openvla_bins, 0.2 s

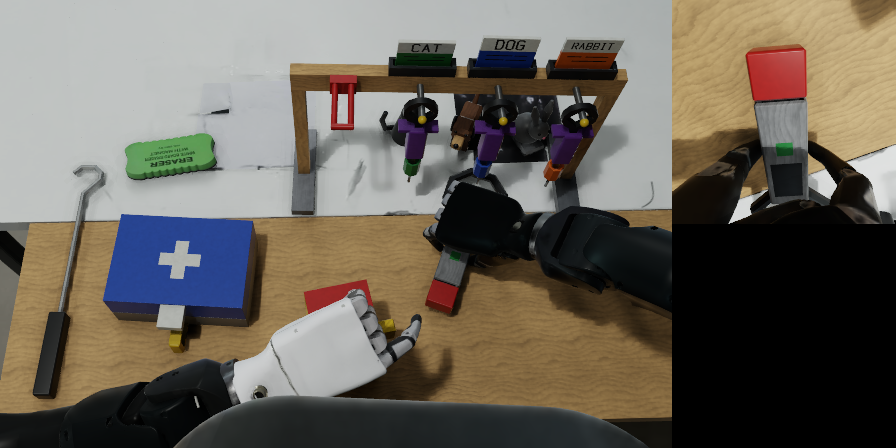R 153 39 918, 6 30 95, -91 -39 17, 33, tips 7 103 158, 6 157 175, 0 109 113, -18 110 112, -34 114 112. L 56 100 714, 60 -18 78, 75 -21 -62, 47, tips 15 85 168, 17 153 175, 13 100 115, 31 105 113, 47 106 109. Camera 872, 0 -45 -89

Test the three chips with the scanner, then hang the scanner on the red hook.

128 128 128 128 128 128 0 128 128 128 128 128 128 128 128 128 128 128 128 128 128 128 107 125 123 114 140 122 145 128 128 128 128 128 128 128 128 128 128 128 128 128 128 128
